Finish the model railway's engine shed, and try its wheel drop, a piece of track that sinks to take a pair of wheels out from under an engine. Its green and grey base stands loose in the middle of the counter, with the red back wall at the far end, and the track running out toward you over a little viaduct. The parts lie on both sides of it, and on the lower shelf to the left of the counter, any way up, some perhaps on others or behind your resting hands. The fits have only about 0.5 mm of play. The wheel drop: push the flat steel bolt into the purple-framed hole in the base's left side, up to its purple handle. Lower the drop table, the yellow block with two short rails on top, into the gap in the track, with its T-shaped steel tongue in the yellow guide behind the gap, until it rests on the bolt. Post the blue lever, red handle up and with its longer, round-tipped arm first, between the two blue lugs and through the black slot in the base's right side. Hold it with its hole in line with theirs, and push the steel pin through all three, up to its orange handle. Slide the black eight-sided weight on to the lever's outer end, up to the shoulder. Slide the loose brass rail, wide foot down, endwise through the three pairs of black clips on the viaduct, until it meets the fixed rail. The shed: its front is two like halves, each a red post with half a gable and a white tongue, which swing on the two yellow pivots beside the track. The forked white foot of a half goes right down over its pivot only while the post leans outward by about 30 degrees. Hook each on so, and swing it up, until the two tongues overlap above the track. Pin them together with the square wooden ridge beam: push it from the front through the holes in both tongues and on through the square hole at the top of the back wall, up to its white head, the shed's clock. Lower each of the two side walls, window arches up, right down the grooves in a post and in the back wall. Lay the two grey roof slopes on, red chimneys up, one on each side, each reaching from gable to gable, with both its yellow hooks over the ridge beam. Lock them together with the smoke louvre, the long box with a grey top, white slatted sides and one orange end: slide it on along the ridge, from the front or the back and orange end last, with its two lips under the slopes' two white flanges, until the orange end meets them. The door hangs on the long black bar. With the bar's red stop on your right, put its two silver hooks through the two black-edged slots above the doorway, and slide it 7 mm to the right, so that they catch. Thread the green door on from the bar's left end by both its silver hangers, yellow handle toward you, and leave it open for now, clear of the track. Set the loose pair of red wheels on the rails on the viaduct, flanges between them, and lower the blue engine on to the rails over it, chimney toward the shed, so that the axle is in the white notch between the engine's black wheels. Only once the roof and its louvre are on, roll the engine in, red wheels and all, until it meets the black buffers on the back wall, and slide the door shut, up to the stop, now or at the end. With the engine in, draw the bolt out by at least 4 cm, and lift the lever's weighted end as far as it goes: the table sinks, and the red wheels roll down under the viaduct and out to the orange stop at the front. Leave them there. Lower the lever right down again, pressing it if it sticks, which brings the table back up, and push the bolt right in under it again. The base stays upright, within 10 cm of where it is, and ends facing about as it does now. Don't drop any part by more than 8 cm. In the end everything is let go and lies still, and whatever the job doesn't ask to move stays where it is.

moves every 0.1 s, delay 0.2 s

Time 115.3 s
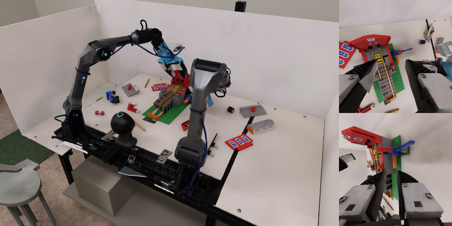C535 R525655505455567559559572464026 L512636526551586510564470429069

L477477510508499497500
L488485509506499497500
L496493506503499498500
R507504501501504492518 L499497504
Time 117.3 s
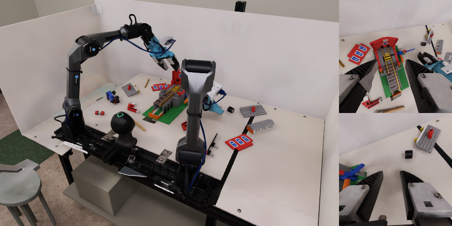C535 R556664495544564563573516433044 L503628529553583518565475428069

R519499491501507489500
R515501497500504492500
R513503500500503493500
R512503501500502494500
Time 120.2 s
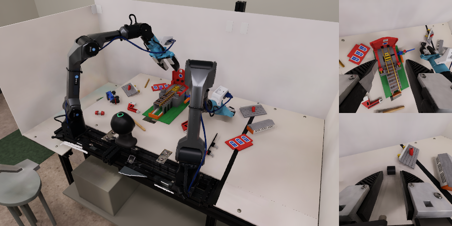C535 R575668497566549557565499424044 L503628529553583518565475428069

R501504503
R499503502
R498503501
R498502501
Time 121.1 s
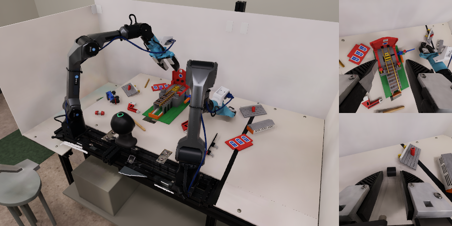C535 R576670498566549557566500425044 L503628529553583518565475428069

hold
R500500500500499500460
R500500500500499500460
R500500500500500500471
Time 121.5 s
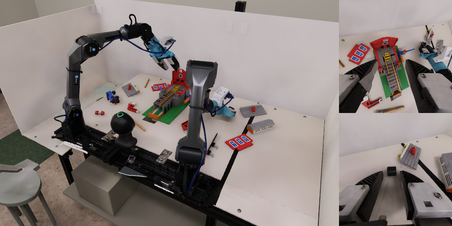C535 R576670498565550557566500425037 L503628529553583518565475428069

R500500499500500500477
R500500499500500500477
R500500499500500500477
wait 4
R500495499
R500489499
R499480500
R500471501
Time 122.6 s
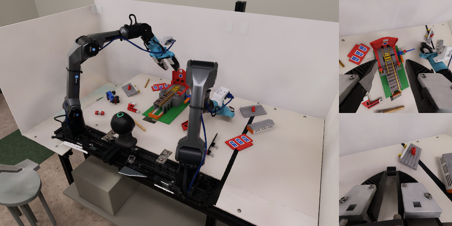C535 R576670499565550558566500425024 L503628529553583518565475428069

R501475502
R501482504
R501489504
R501491504
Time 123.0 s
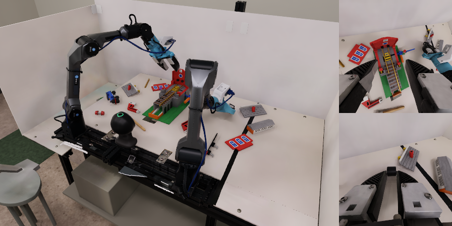C535 R575665497564551557566500425024 L503628529553583518565475428069

R502491505
R502491505
R501492504
R501494502
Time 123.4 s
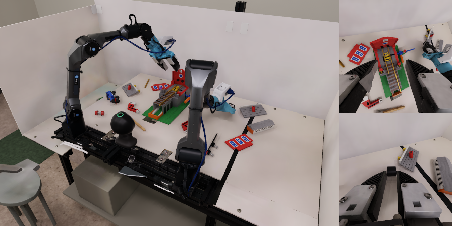C535 R576664498565551557566500425024 L503628529553583518565475428069

R500497501
R500498501
hold
hold
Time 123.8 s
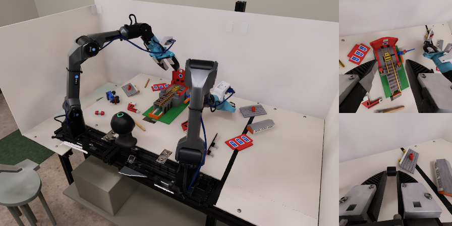C535 R576663498565550557566500425024 L503628529553583518565475428069

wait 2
R490491504497495495490 L508499502504507499500
R479482508494491490490 L516497504508515497500
R470476510491488486490 L522496507511520496500
R467475509490487485490 L525496507512521496500
R467476506489487485490 L524498507512521496500
R467477504489487485490 L523498507512521496500
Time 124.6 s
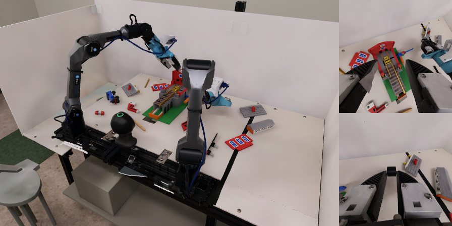C535 R570658501564547561572491431024 L506627530557581517554479419069

R466486505490489486490 L522498508513521495500
R465495506491490488490 L521499509513521495500
R470510508494494492490 L520500509513521495500
R476520510497497496490 L520500508513520495500
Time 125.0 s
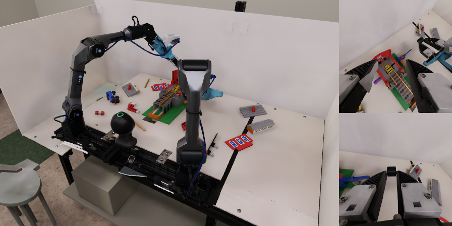C535 R557650504561544566579469447024 L513627533564575513529491405069

R487518507 L519501507513520495500
R495512503 L519502507514520494500
R500505501 L519504507514520494500
R501502501 L519506506513520494500
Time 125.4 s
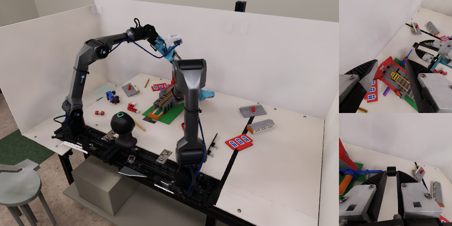C535 R549654506560543567580462452024 L518627536570570508506506400069

R500503501 L518507505512519494500
R500503501 L517508503511517494500
R500503501 L514507501508514495500
R500502501 L512507500506511496500
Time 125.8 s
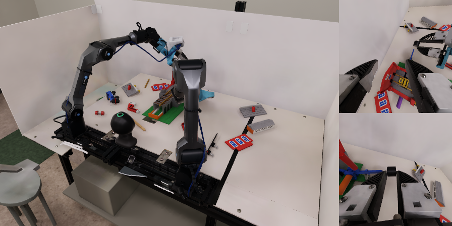C535 R549654506561543567579463452024 L523629538576565502485522404069

L510506500504509496500
L510506499504508497500
L510506498503508497500
L510507498503508497500
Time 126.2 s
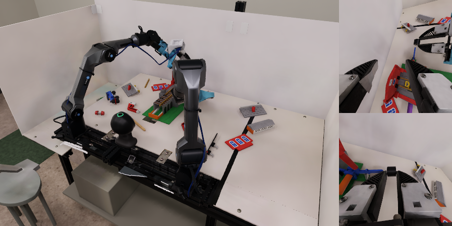C535 R549655506561543567579463452024 L526631539578562498474531408069

L507506497501506497500
L505504496500504498500
L503503497498502499500
L502504497
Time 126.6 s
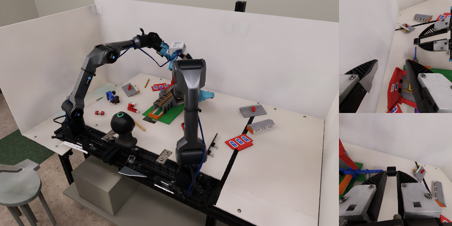C535 R549655507561543567579463452024 L528632539580560496468536412069

L502504497
L502504497
L502503498
L501502498
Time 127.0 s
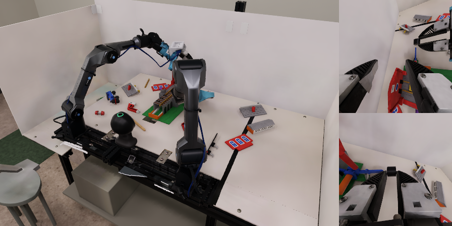C535 R549655507561543567579463452024 L529632539581559495468536412069

hold
hold
hold
hold
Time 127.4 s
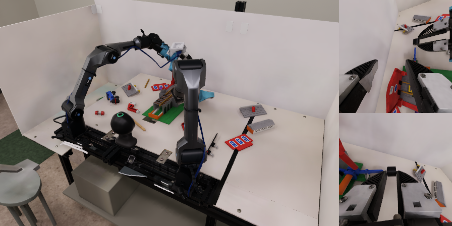C535 R549655507561543567579463452024 L529634538580559494468535412069

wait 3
R501502501500499501490
R503504503
R502504503
R498505503
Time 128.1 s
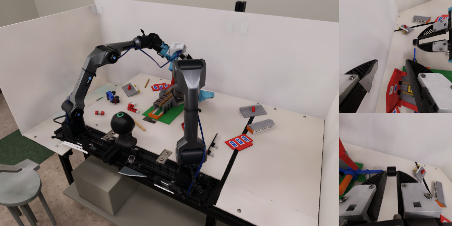C535 R549654507561543567579463452024 L529633538580559494468535412069

R494505504
R492505505
R494504503
R496503500
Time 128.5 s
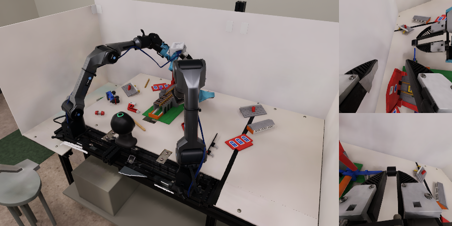C535 R550655508560542567580463452024 L529633538580559494468535412069

R498502499
R499502499
R499502498
R499502499
R499502499
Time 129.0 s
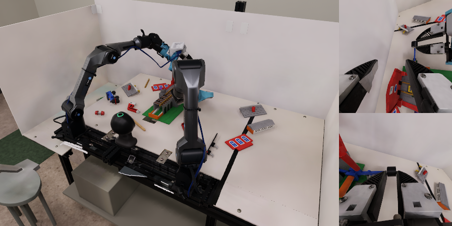C535 R548656509560543568580463453024 L529633538580559494468535412069

hold
hold
hold
R498501500501498500490
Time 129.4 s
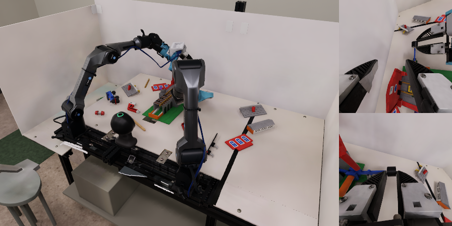C535 R548656509560543567580463452024 L529633538580559494468535412069

R497501501502497500490
R496502502
R496502502
R497502501
R497502501
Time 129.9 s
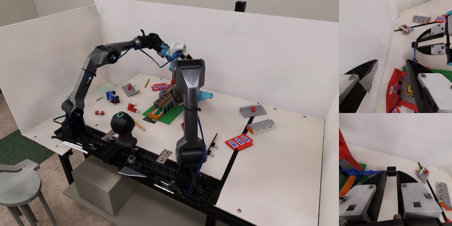C535 R547656509559542569581465453024 L529633538580559494468535412069

R497501502
R497501502
R498499502
R499499502
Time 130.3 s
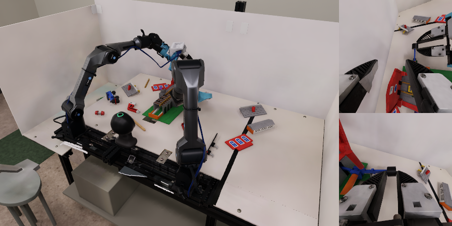C535 R546657509558543569581464454024 L529633538580559494468535412069

hold
hold
hold
R501498500
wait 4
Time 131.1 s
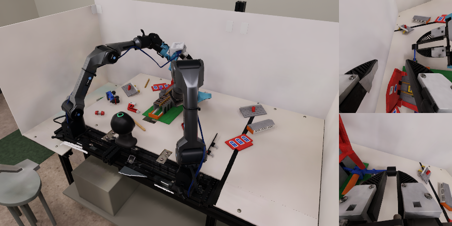C535 R546657510558542570581464454024 L529633538580559494468535412069

hold
R494502504
R489504507
R489505507
R488506507
R485506508
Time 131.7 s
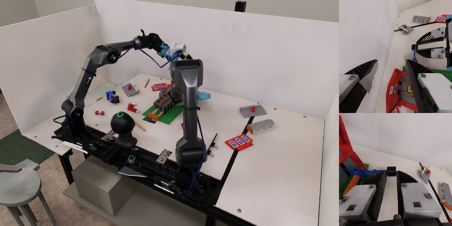C535 R545657510560541569580464452024 L529633538580559494468535412069

R483507510
R481507511499496500490
R480508512499495501490
R478509513499495501490
